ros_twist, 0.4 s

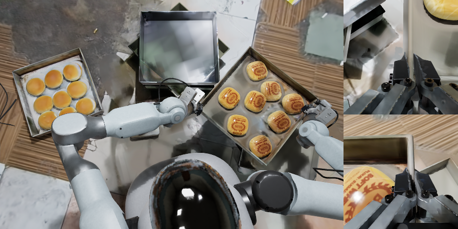R 216 -689 303, 40 -55 -73, -84 -54 -6, 5. L 367 -202 305, 14 -51 -85, -83 -53 18, 8. Camera 123 14 1481, 20 -6 -98, -29 -96 0

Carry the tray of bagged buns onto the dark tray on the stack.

right_twist: {linear: {x: 0.131, y: 0.061, z: 0.007}, angular: {x: 0.00, y: 0.01, z: 0.08}}
right_gripper: {position: 0.000}
left_twist: {linear: {x: 0.097, y: 0.070, z: 0.009}, angular: {x: 0.01, y: 0.00, z: 0.07}}
left_gripper: {position: 0.000}
